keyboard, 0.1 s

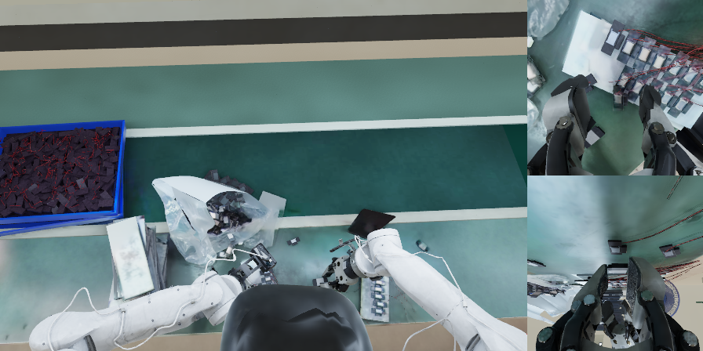R 191 1187 306, -47 88 -5, 11 0 -99, 19. L -22 1156 292, 33 87 36, 64 8 -76, 48. Camera 1224, 1 88 48, 100 -1 0

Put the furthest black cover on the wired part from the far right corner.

R> x19 L> a9 f1 s1 q4
